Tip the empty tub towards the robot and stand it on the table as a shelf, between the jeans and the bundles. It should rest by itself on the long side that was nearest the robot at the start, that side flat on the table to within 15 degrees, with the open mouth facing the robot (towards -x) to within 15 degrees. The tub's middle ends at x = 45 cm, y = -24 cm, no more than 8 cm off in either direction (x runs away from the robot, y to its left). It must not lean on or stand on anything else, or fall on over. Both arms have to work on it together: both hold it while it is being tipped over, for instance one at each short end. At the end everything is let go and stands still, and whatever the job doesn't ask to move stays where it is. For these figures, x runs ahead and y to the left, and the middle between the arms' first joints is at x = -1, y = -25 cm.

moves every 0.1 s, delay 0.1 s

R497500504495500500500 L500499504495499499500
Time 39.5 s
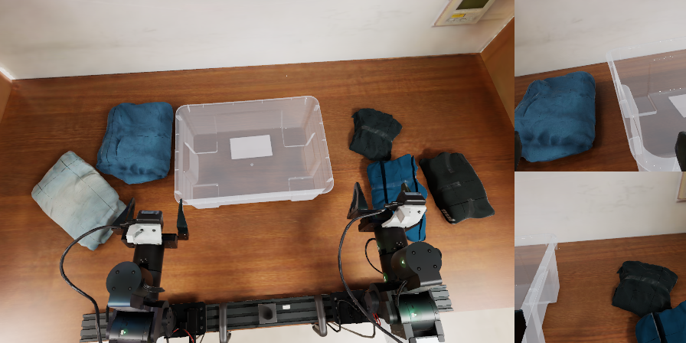C569 R570651300499512599600499501100 L445655291502507600599512498099

R495499507490499499500 L501499507490499499500
R491494513485499499500 L501492513485498498500
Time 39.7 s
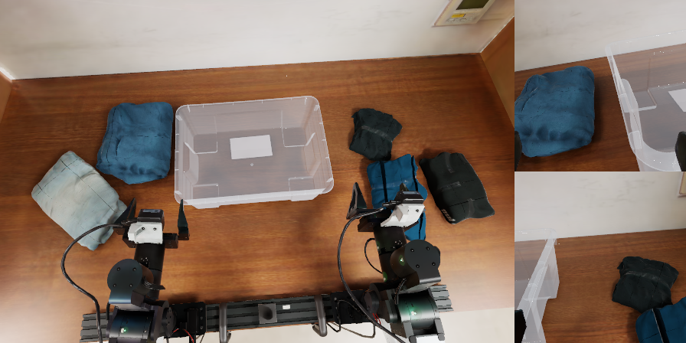C569 R570655301498518598600499502100 L445658292502513599599512497099

R489479518485499499500 L501476519486497497500
R486478522483500499500 L501474523485495497500
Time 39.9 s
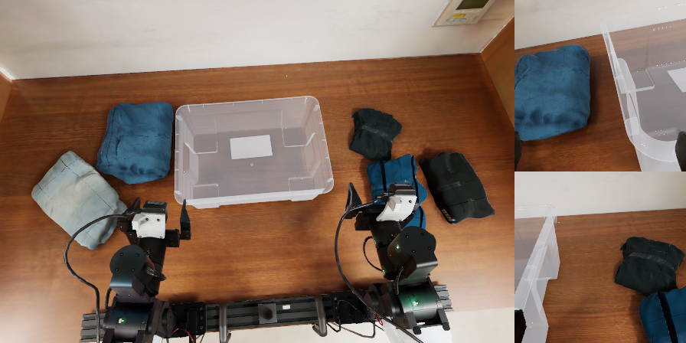C569 R568656302497530595600497504100 L445660294502526597599511495099

R486481524482501500500 L501478525483495496500
R485482527482501501500 L501478527483494496500
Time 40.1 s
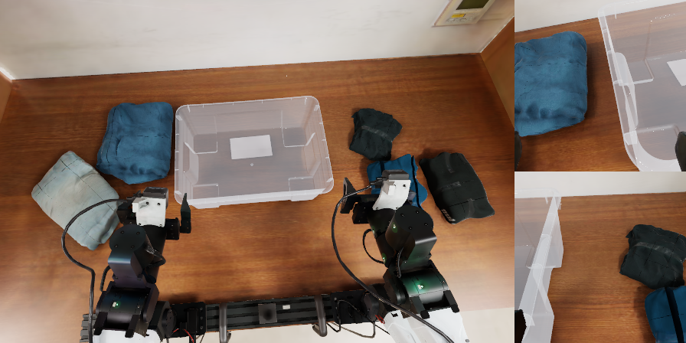C569 R565656306496543590600496507100 L446660297501539592599509495099

R485482529483502501500 L501476530484494496500
R483483531483501501500 L502478531484494496500
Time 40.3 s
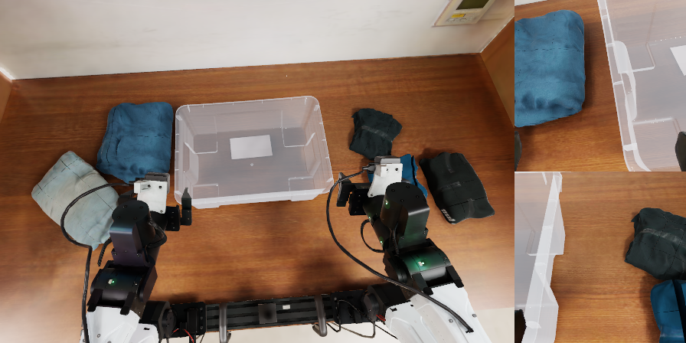C569 R563657309496557582600495508100 L446660301500553585600507496099

R481485531483501501500 L503478532485495496500
R480485532484501501500 L504481533485495496500
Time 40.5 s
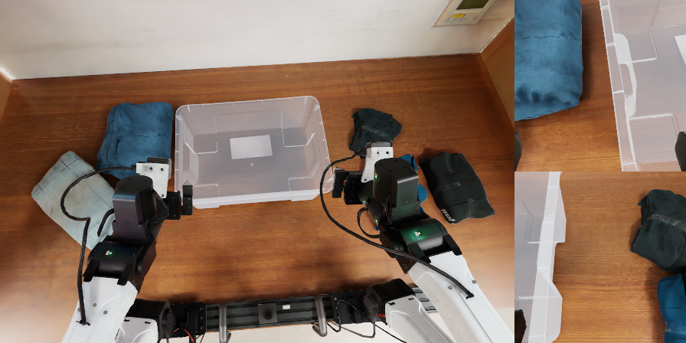C569 R560658313497569573599495509100 L446660304499564577600505497099

R479487532484501502500 L504483533484495496500
R479490532483500502500 L505486533484495496500
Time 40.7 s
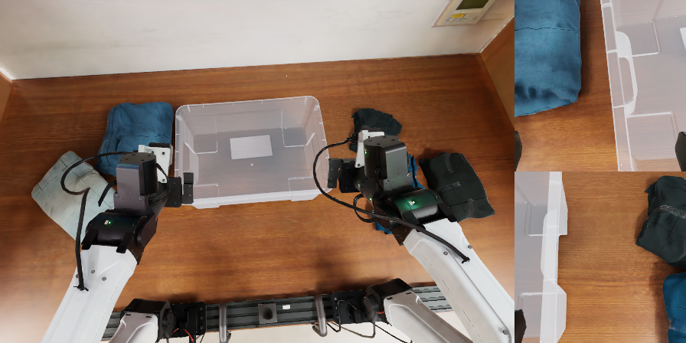C569 R558658317498578563599494510100 L447660308498574567600504499099

R478492531483500502500 L506487533484496496500
R477495530483499503500 L506491532484496495500
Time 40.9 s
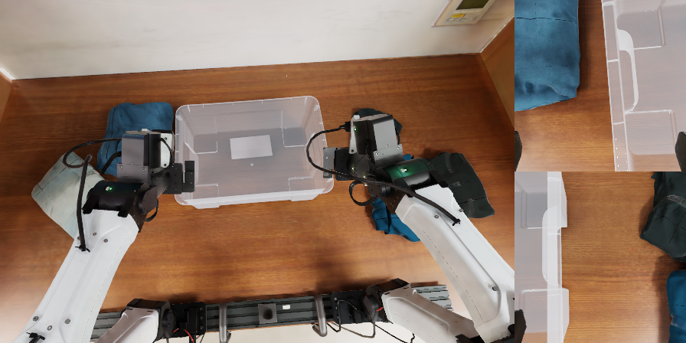C569 R556659321500586552599494510100 L447661312497583556600503501099

R477498529482499503500 L506494531484496495500
R478502527482499503500 L506499528483496495500
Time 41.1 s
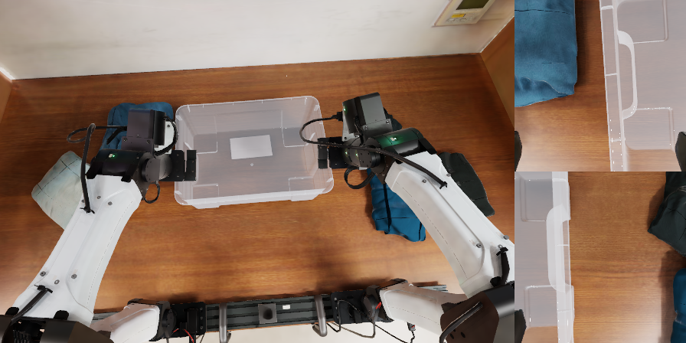C569 R553660324501592539599494511100 L447662316497590544600502502099

R479505526482499503500 L506502526483495495500
R482509521484499503500 L505506523485495495500
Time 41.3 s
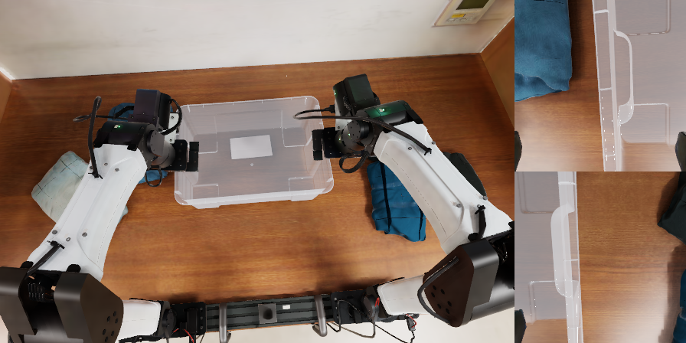C569 R551662327501597526599495513100 L448663319497595531600502504099

R485510518487500503500 L503507520488495495500
R488508514489500502500 L502506516491496495500
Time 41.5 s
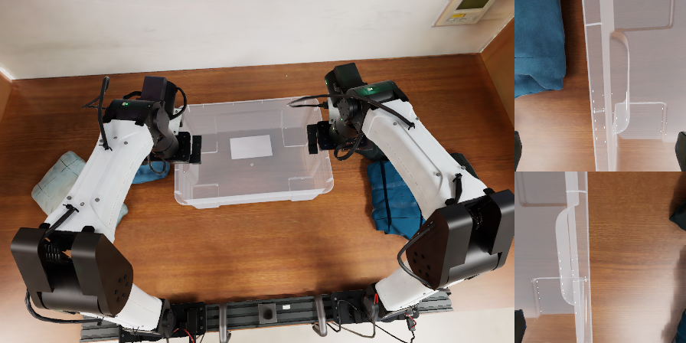C569 R549665329501599515599497514100 L449666321498598520600501505099

R490504513494500502500 L501502514495496496500
R492503512497500502500 L501501512498497497500
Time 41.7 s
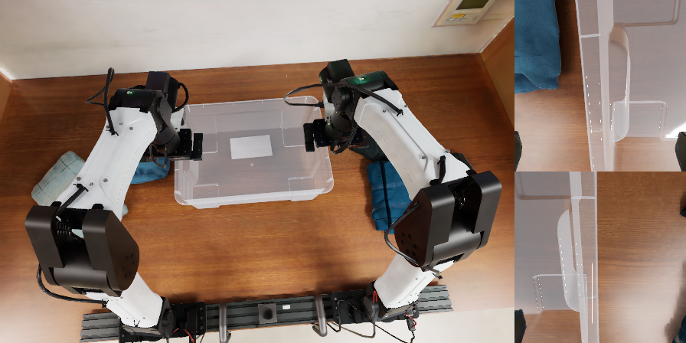C569 R548668331501600507599498514100 L449669322500599513600500506099

R494502508497500502500 L500500510499497497500
R495503508497500502500 L500501508498497498500
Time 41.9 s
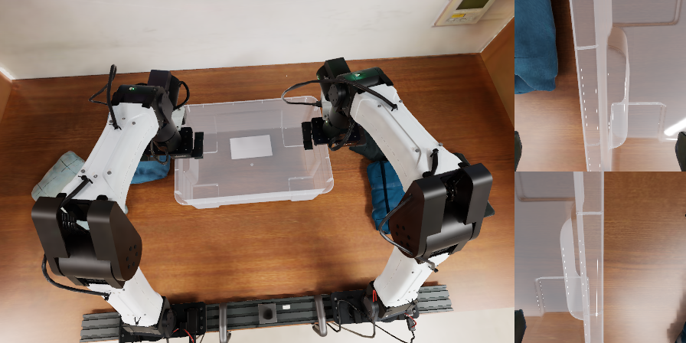C569 R547669331501600504599498514100 L450670323500599511600499507099

R495504508497500502500 L499502508497497498500
R495505507497500502500 L499503508498498498500
